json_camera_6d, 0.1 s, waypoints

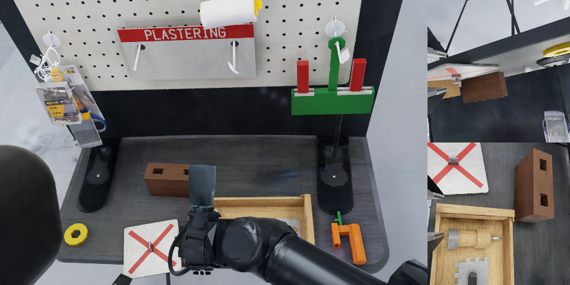R -29 199 880, -6 21 98, 100 4 5, 40. L -187 301 918, 37 -67 64, 10 -65 -75, 38. Camera 883, -12 -63 -76
{"right": {"position": [-0.029, 0.199, 0.880], "rotation": [0.023, -0.977, 0.213, 0.998, 0.036, 0.054], "gripper": 0.040}, "left": {"position": [-0.187, 0.301, 0.918], "rotation": [-0.922, -0.346, 0.175, 0.103, -0.654, -0.750], "gripper": 0.038}}

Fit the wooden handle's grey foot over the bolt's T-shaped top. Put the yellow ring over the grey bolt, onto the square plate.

{"right": {"position": [0.009, 0.191, 0.887], "rotation": [0.095, -0.950, 0.297, 0.991, 0.119, 0.063], "gripper": 0.041}, "left": {"position": [-0.210, 0.289, 0.918], "rotation": [-0.885, -0.445, 0.134, 0.213, -0.645, -0.734], "gripper": 0.046}}
